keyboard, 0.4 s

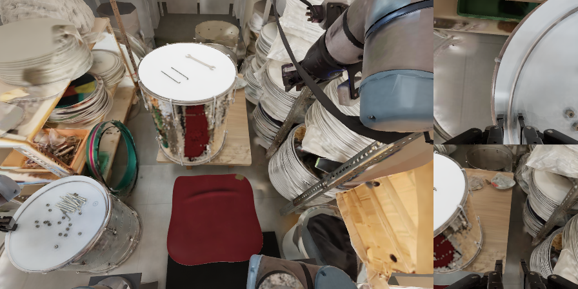R 212 287 392, -3 86 50, 100 0 7, 24. L -736 753 131, 1 100 -1, 99 -1 14, 19. Camera 771, 3 82 58, 100 -4 0

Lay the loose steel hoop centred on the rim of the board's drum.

L> f1 x19
